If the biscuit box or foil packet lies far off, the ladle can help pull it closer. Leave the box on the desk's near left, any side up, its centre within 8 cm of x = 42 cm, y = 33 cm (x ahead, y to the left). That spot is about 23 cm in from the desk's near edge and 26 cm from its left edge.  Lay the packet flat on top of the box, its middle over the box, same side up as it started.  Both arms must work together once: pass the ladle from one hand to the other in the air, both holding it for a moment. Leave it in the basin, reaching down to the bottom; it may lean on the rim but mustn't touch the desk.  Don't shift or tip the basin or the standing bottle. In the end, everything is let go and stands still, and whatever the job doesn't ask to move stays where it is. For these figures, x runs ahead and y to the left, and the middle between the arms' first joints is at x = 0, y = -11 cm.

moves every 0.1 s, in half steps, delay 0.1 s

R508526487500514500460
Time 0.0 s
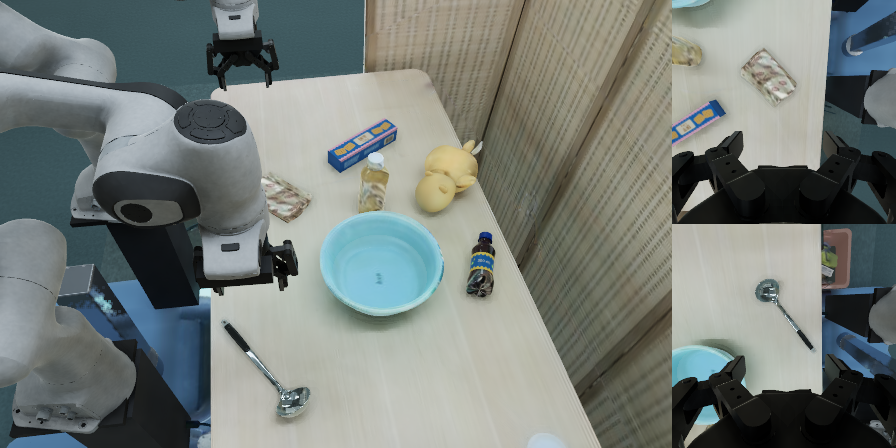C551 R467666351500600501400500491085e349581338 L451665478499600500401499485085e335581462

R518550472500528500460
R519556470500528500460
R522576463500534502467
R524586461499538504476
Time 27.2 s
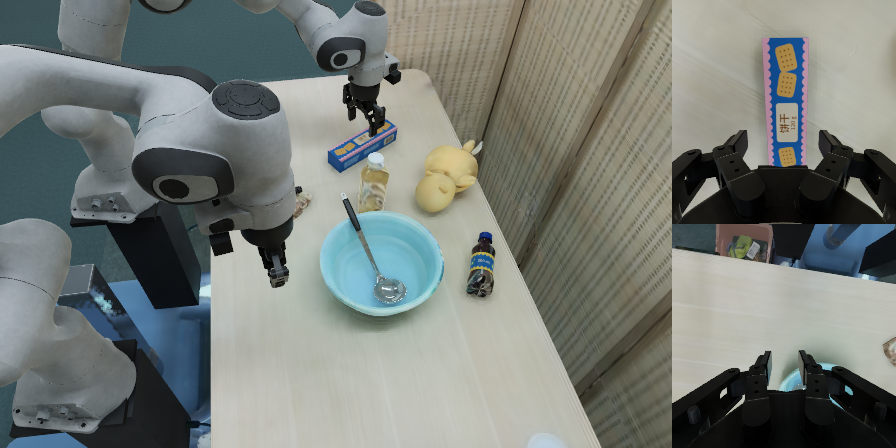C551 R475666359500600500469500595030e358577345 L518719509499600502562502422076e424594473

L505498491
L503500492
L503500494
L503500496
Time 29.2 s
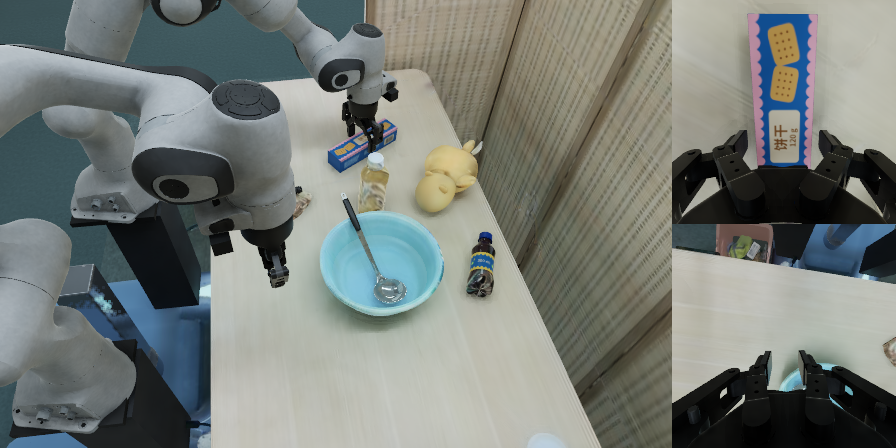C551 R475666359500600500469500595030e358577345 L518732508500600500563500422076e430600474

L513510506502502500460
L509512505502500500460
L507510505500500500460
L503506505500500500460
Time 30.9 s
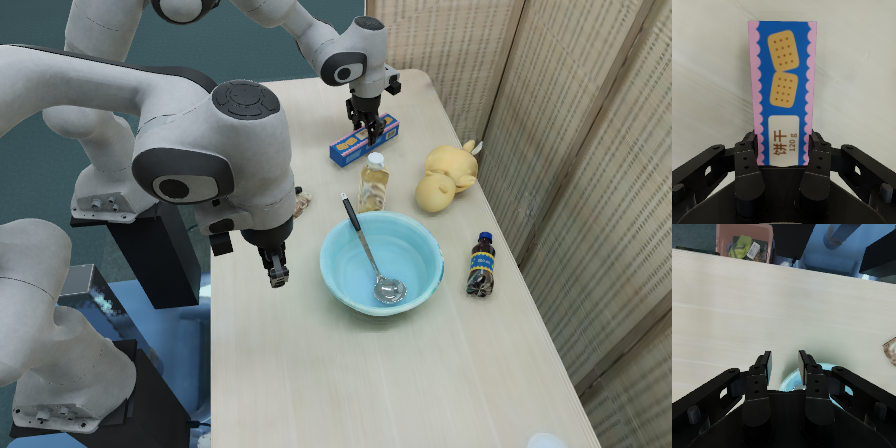C551 R475666359500600500469500595030e358577345 L519728511501600500564499423047e429599475

L382450516499486504490
L372462517499486504490
L393468510500488502490
L395470510502488500490
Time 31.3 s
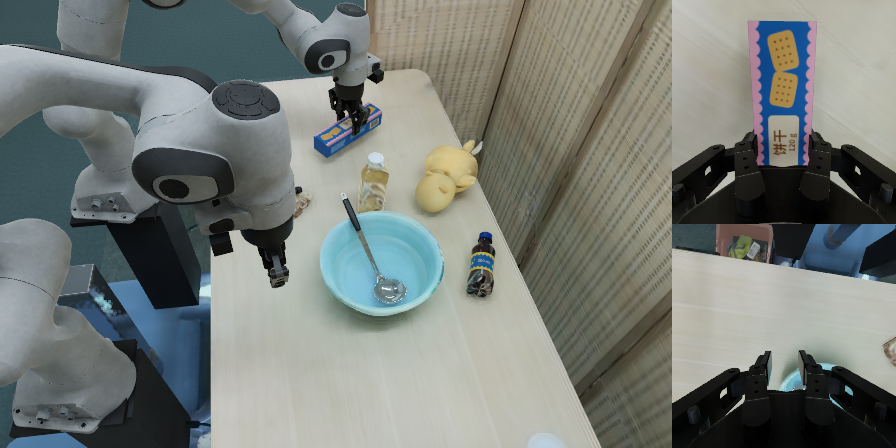C551 R475666359500600500469500595030e358577345 L507725516499600499569500427047e422593475

L395472510502488498490
L388472515502486498490
L403472510502488498490
L401470511502486498490
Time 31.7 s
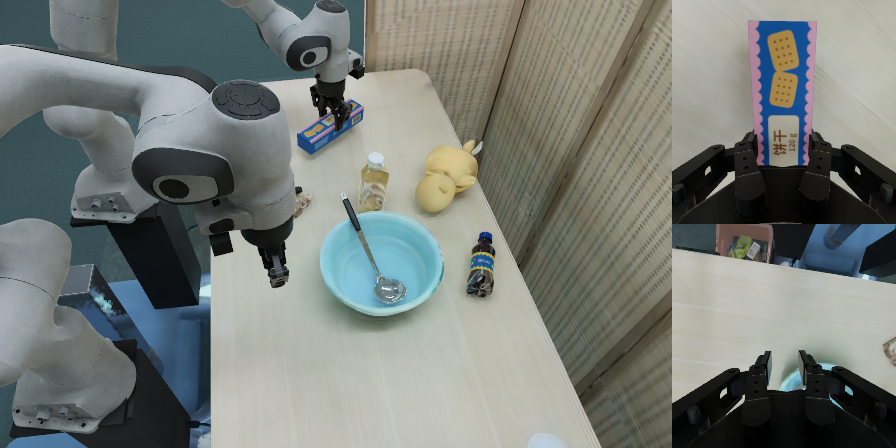C551 R475666359500600500469500595030e358577345 L495725520499600500572500431047e416588476

L399470511502486498490
L391472514500484498490
L406472506500486498490
L404474508500486498490
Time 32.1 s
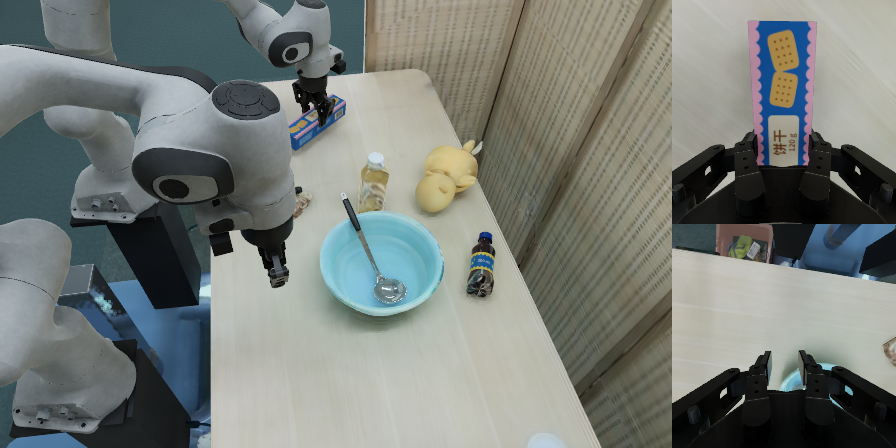C551 R475666359500600500469500595030e358577345 L484724524498600500576501435047e410585477

L402474507501486496490
L393476510501484496490
L410476505501486496490
L408482504500486498490
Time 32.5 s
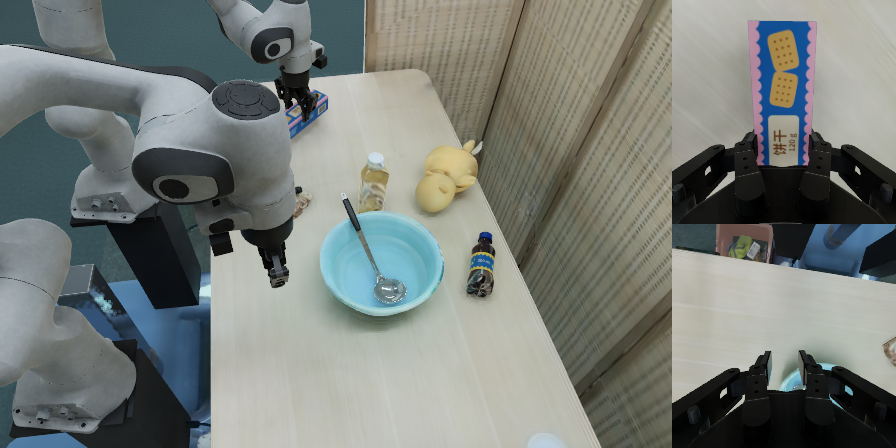C551 R475666359500600500469500595030e358577345 L472724528498600500580501440047e404582478

L411488503501486496490
L411494501501486496490
L428494495501490496490
L449506488498492498490
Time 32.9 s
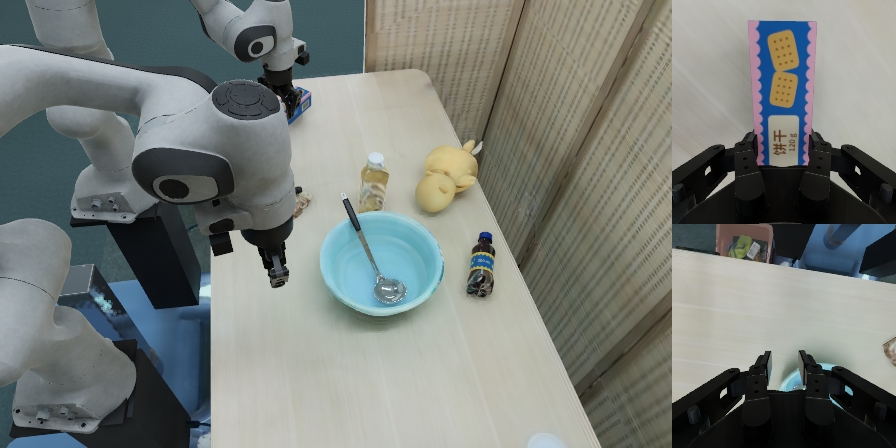C551 R475666359500600500469500595030e358577345 L461725532498600501583502445047e400580479

L470514483
L480520483
L486524484
L488524484
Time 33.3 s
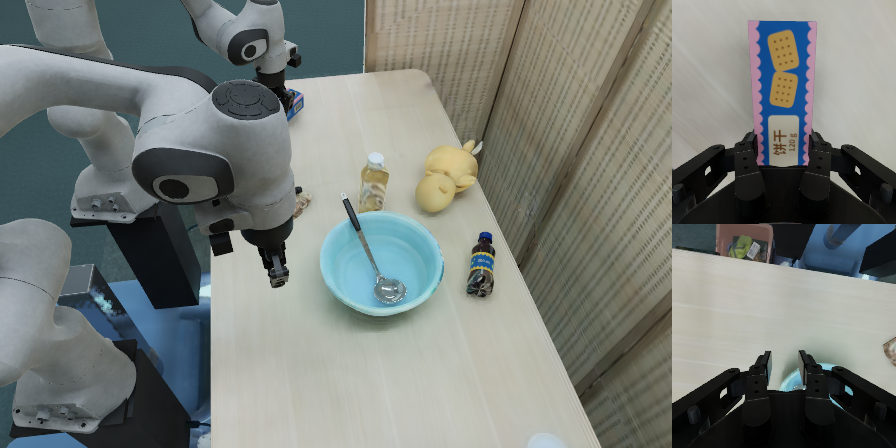C551 R475666359500600500469500595030e358577345 L457727532498600500585502447047e399580480

L490522486
L492518487
L492516489
L494514489
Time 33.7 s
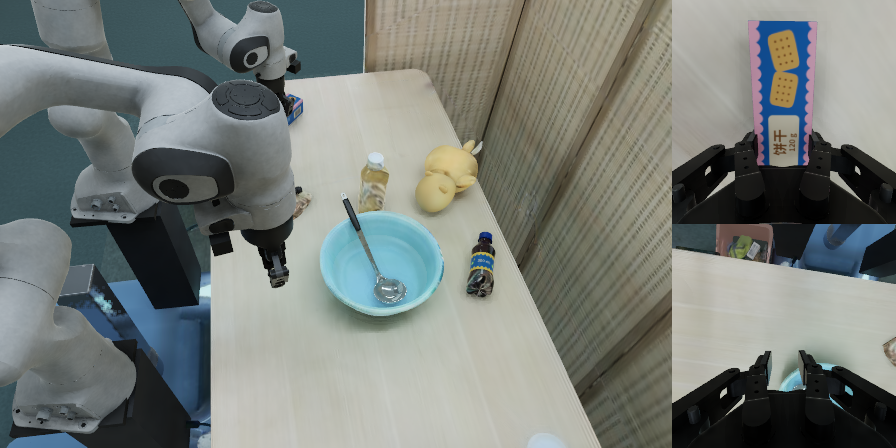C551 R475666359500600500469500595030e358577345 L456731531498600500585502447047e403582481

L493510491
L493504491
L494504489
L494504489
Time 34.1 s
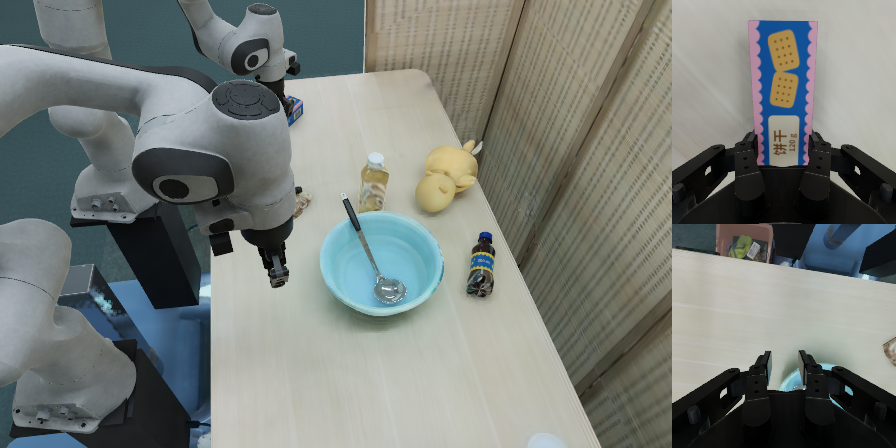C551 R475666359500600500469500595030e358577345 L456733531499600500585501447046e404582481

L494504489
L494504489500500498532
L494504489500500498532
L494504489500500498532
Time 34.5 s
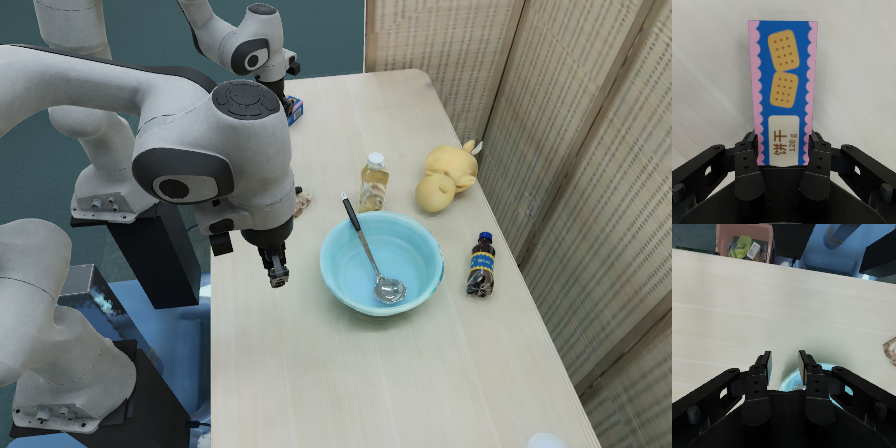C551 R475666359500600500469500595030e358577345 L456733532499600500585501447050e404582481

L494502489500500498524
L491498491500500498516
L493496493498500498507
L495494493
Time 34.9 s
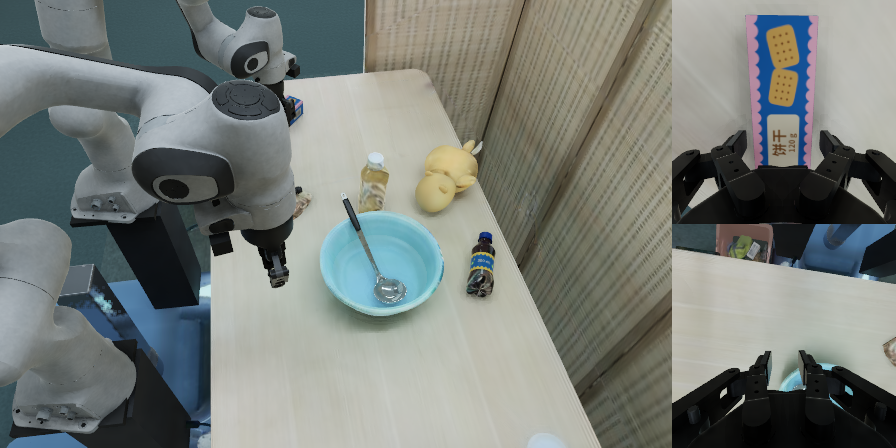C551 R475666359500600500469500595030e358577345 L456734531499600501585501447078e405583481

L499492494
L501492496
L501492496
L500494498
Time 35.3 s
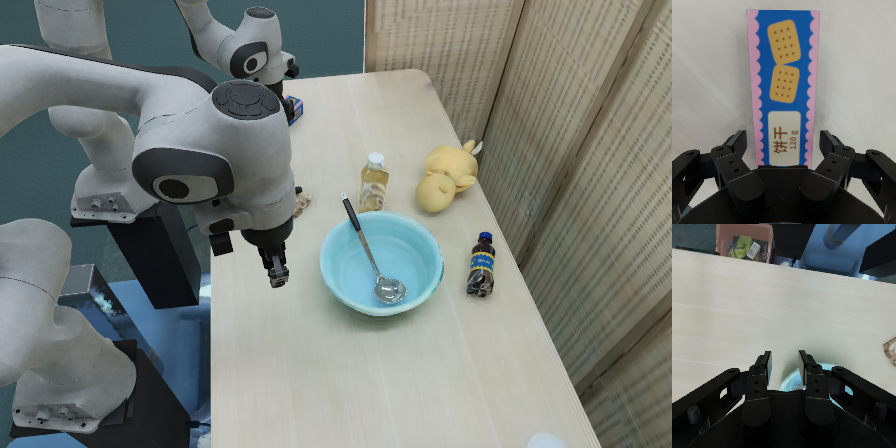C551 R475666359500600500469500595030e358577345 L455734530500600500585500447078e405582481

L498496498
hold
hold
hold
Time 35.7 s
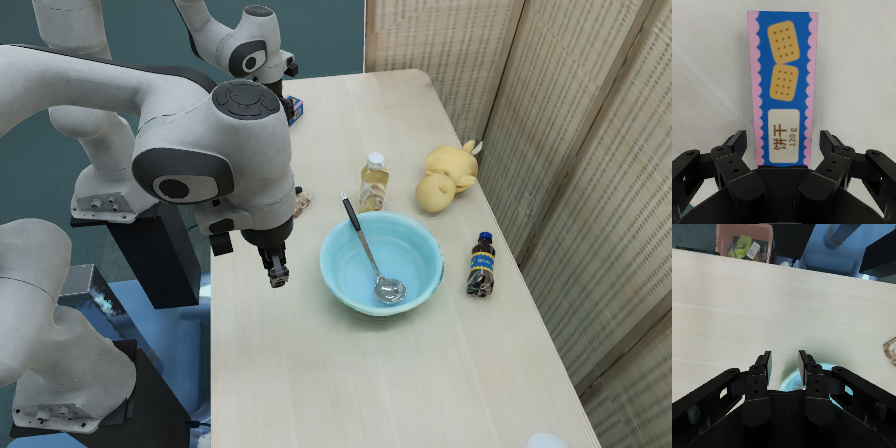C551 R475666359500600500469500595030e358577345 L455733530500600500585500447078e403582481

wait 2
L500462498
L501424496
L501420466500502502467
L502428436500502502467
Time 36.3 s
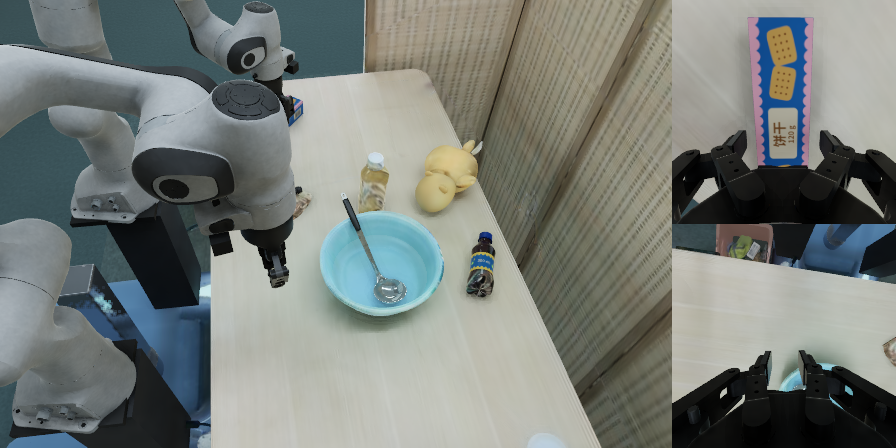C551 R475666359500600500469500595030e358577345 L456731530500600500584500446078e401581480

L499450411500502502470
L497474398500502502480
L496490396500504502489
L496498396
